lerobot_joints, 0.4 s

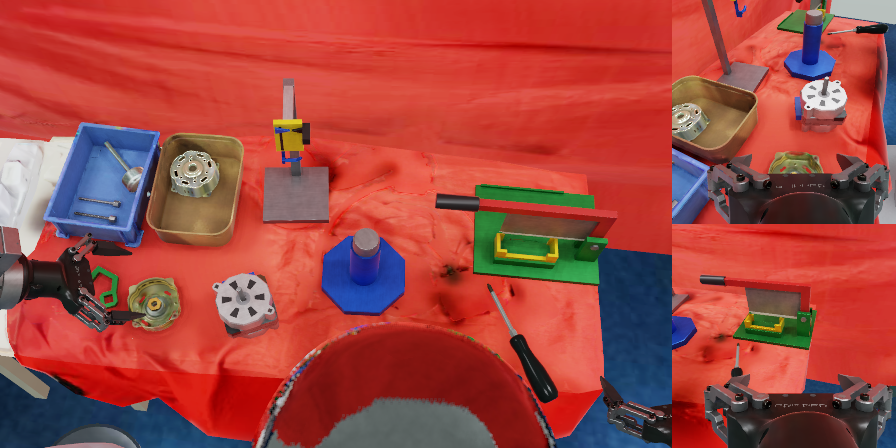R joints -120 74 71 134 21 -32 -39, 297 -343 141, 78 23 -58, 26 -97 -3, 102. L joints 119 -17 -59 -96 -38 -1 58, 360 360 95, 32 -67 -67, -90 -43 -1, 101. Camera -33 21 1107, 46 5 -89, 12 -99 0
{"right_j1.pos": -120.4, "right_j2.pos": 73.5, "right_j3.pos": 71.4, "right_j4.pos": 134.0, "right_j5.pos": 20.5, "right_j6.pos": -31.9, "right_j7.pos": -38.6, "right_grip.pos": 100, "left_j1.pos": 119.2, "left_j2.pos": -17.2, "left_j3.pos": -59.3, "left_j4.pos": -95.6, "left_j5.pos": -37.8, "left_j6.pos": -0.6, "left_j7.pos": 57.7, "left_grip.pos": 99}

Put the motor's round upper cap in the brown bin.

{"right_j1.pos": -120.4, "right_j2.pos": 73.5, "right_j3.pos": 71.4, "right_j4.pos": 134.0, "right_j5.pos": 20.5, "right_j6.pos": -31.9, "right_j7.pos": -38.6, "right_grip.pos": 100, "left_j1.pos": 114.1, "left_j2.pos": -10.7, "left_j3.pos": -50.5, "left_j4.pos": -100.0, "left_j5.pos": -42.3, "left_j6.pos": 1.9, "left_j7.pos": 50.1, "left_grip.pos": 99}
